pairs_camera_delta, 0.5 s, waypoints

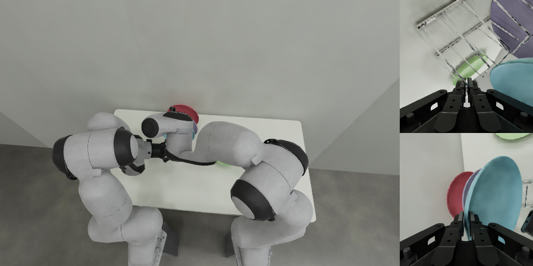R -120 -66 1082, 16 -15 98, -14 98 17, 8. L -119 97 1203, 88 5 47, 13 -98 -13, 3. Camera 1181, -2 -51 -86

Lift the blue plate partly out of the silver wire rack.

R: position x=+0 y=+55 z=+69 rotation rx=+0.2 ry=-0.2 rz=+0.0 grip=-8 | L: position x=+0 y=+0 z=+0 rotation rx=+0.0 ry=+0.0 rz=-0.1 grip=-3
